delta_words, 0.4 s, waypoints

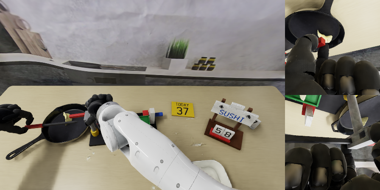R -204 480 351, -57 82 -9, 11 -3 -99, 39, tips -46 -136 188, -29 -186 189, -26 -129 97, -21 -133 86, 2 -125 79. L -419 477 307, 41 91 6, -15 0 99, 8, tips -26 139 198, -10 151 188, -20 121 110, -9 124 99, -1 121 84. Camera 615, -1 72 70, 100 1 0

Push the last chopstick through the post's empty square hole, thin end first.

R right 2 down 2 near 2 tipaway 0 close 39t500500500i500500500 L right 14 up 2 away 2 cw 1 close 8t500500500
